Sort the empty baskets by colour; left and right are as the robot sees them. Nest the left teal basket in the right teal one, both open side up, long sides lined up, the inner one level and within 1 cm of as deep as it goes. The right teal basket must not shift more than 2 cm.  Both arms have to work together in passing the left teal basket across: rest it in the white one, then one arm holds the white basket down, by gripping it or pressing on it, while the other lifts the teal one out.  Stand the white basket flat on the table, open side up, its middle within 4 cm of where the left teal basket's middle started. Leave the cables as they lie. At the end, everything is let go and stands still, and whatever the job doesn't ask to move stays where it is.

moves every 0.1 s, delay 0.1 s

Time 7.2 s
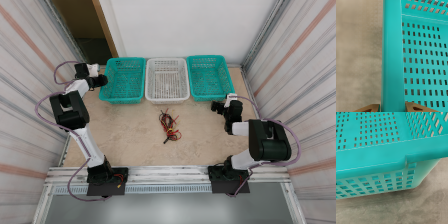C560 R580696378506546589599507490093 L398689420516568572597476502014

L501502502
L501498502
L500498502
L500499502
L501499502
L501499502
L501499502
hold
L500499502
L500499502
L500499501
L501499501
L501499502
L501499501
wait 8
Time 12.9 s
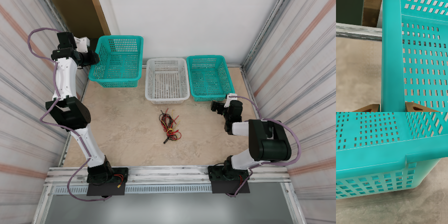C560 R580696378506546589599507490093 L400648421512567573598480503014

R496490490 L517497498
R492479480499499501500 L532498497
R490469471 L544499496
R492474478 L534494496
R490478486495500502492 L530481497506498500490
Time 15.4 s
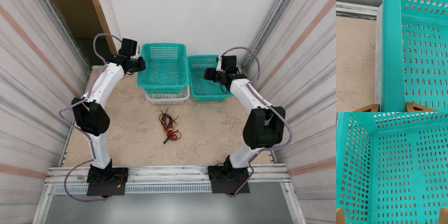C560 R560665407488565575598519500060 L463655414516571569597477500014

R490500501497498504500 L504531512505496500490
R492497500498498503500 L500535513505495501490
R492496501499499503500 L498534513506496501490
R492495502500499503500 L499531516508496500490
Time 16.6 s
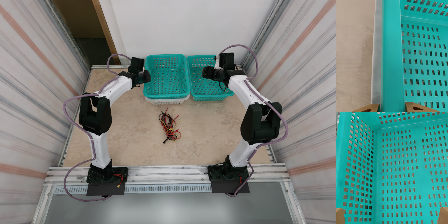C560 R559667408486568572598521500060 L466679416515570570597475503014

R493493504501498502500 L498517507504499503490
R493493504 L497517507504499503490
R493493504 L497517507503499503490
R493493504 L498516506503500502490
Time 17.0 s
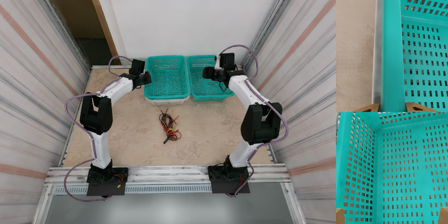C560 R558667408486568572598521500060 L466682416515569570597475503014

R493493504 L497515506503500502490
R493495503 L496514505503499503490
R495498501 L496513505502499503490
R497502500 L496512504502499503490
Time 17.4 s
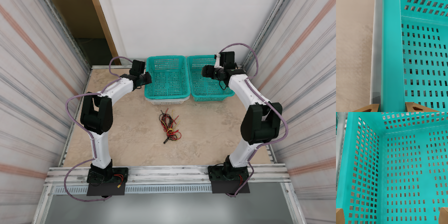C560 R557665409484566573598522501060 L466683417516569571597475503014

R499502500 L496512504502499503490
R499502501 L496513504502499503490
L496512504502499503490
L496512504502499503490
L496513504502499503490
L496513504502499503490
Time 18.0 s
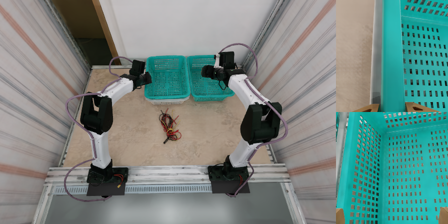C560 R557665409484567573598522502060 L466683417516569571597475503014

L496513504502499503490
L496513504502499503490
L496513504502499503490
L496512504502499503490
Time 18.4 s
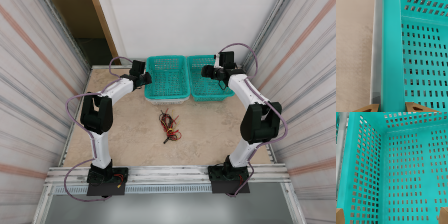C560 R557665409484567573597522502060 L466683417516568572597475502014

L496510502
L496509500
L497509500
L497509499
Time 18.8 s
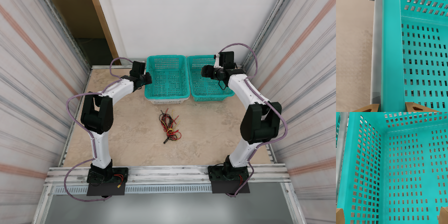C560 R557665409483567573597522501060 L466684418515566573597476501014

L496509499
L496509499
L496509499
L496509499
L496509499
L497509499
L497509499
L497509499
L497508499
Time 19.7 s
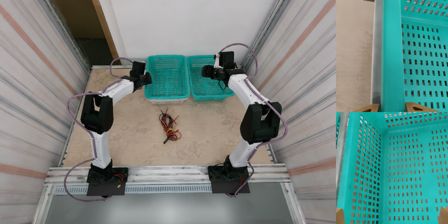C560 R557665409483567573597522501060 L466684418515566574597476501014

L497503499498499501514
L497498499498499501514
L496494498498499501530
L495489497497500501518
L491476493496501494509
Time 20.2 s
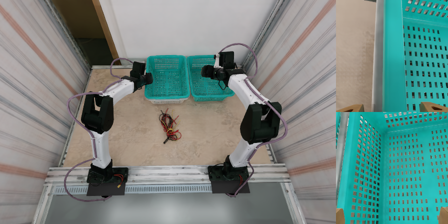C560 R557665409483567573597522501060 L466684419515566574597476502039

L487465489494502487500
R486502502500501500495 L485463486493503480500
R472504504500501500495 L483458484493504476500
R461505506500501500493 L487457483495506473500
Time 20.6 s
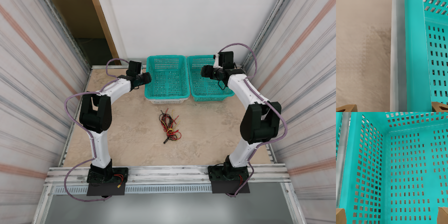C560 R554665409482567572597523502057 L462684418521568570594467504044

R461506508500503499495 L488463481495506473500
R468507511501505499493 L489475479494507472500
R473508513502507498495 L494482480495508472500
R480511514502507498495 L501483481497509471494
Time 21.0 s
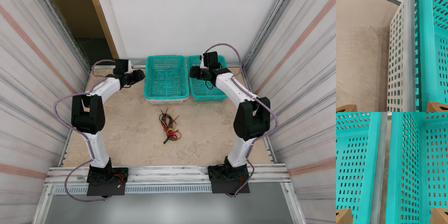C560 R537668410478568570597525507048 L455682417536565567584446507044

R485513516503507498500 L505480484499510470494
R490514517504507498500 L508479487501510470494
R494513519505507498500 L510479489502510472500
R499506517505506498500 L511480490502509478500
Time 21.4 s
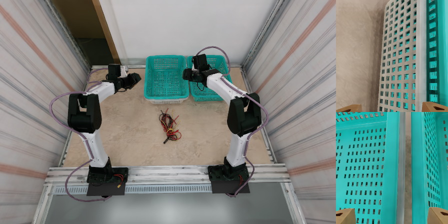C560 R529675412479570568597524505045 L453685414554556563568427507037

R503498514506505499500 L513487491501509479500
R506492511506505499500 L512494491500509480500
R507490510506505499500 L510501491499508481500
R507491509506505499500 L506502492498507486500
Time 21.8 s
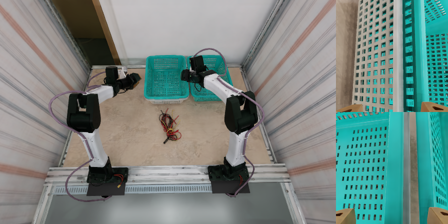C560 R528678414480570568597524504045 L455683413566543562553415503036

R507491509505504499500 L506499492498507487500
R507492508505504499500 L506495493499507488500
R507492508505504498500 L505497492499507488500
R507493507505504498500 L505502492498506488500
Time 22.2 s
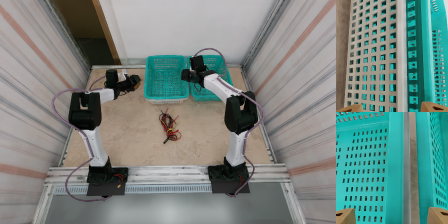C560 R528678414480570569597524504045 L457685413572536560544410502036

R507493508505504498500 L504504491497506488500
R507493507505504498500 L504501492498506490500
R507493507505504499500 L503496493498505493500
R507493507505504499500 L501493494499505495500
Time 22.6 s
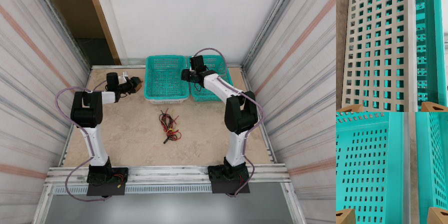C560 R528678414480569569597524504045 L458688412576531558536407503036

R507493507504504498500 L501493494499505497500
R507494507504504498500 L500495494498504497500
R507494507504504498500 L500497494498504498500
R508495506504504498500 L500497494498504498500
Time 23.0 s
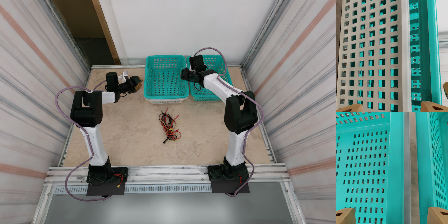C560 R527677415480569570597524504045 L458687412576529558534406502036

R507495506504504498500 L500497493498504498500
R507495506504504498500 L500498493498504498500
R507495506504504498500 L500498493498504498500
R508495506504504498500 L500499493497504498500
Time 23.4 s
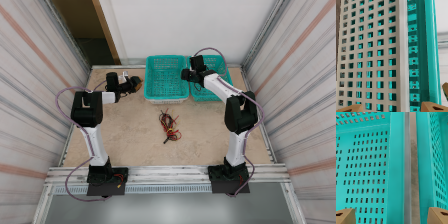C560 R527677415480569570597524504045 L458687412577528558534406501036

R508495506504504498500 L500499493497504498500
R506496505503503499500 L500499493497504498500
R506496505503503499500 L500499493497504499500
R506496504503503499500 L500499493497504499500
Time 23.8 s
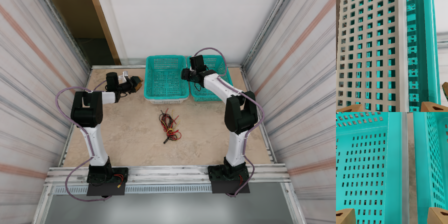C560 R528677415481569570597524503045 L458687412577528558533406501036

R506496504503503499500 L500499493497504499500
R505496504503503499500 L500499493497504499500
R505496504503503499500 L500499493497504499500
R505496504503503499500 L500499494497504499500
R505497504503503499500 L500500495497503499500
R505496504503502499500 L500499497
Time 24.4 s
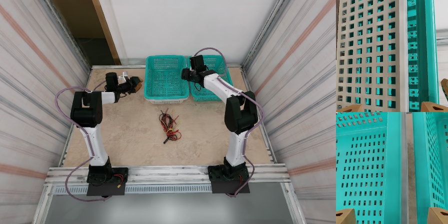C560 R528677415482568571597524503045 L458687411578528556532405502036

R504497503 L501498498
R504498502 L500498498
R504499502
R504499502
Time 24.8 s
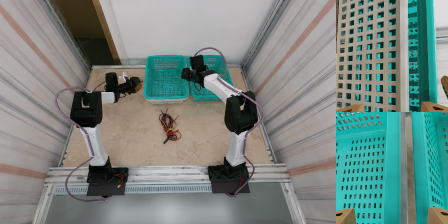C560 R528676416482568571597523502045 L458687411579528555532405502036

R504499501
R504500501
R504500501 L500498500
R504500501 L500497500
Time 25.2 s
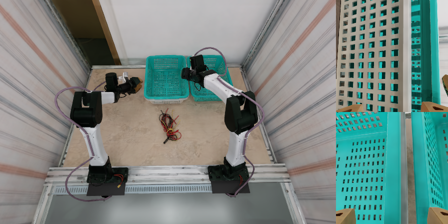C560 R528676416482567572597524502045 L458688410579528554532405503036

R504500501 L500496501
R504500501 L500495501
R504500501 L500495501
R498509504501501499493 L500494502
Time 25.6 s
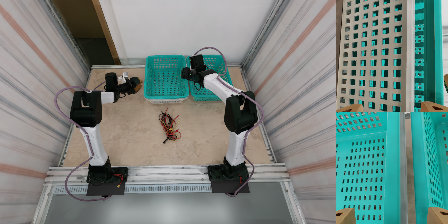C560 R528676416482567572597523502045 L458688410579529554532405504036

R493518506501501499493 L500494502
R492519505 L500494502
R491526504 L500494502
R491526503 L500494502
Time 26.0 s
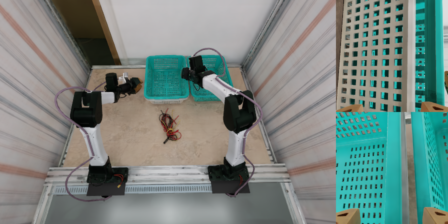C560 R527678418483565574597523502039 L458688410579529554532405504036

R494522503 L500494502
R495521501498500500495 L500494502
R497519500498500500495 L500494502
R497515499 L500494502
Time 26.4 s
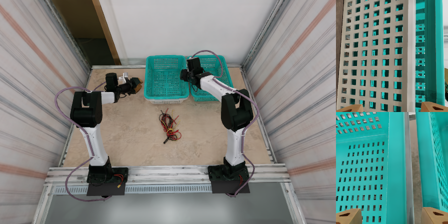C560 R526681420483565574597522502035 L458688410579529554532405504036

R498515498 L500494502
R498515497497500500492 L500494502
R498515496497500500492 L500495501
R498515496497500500495 L500496501
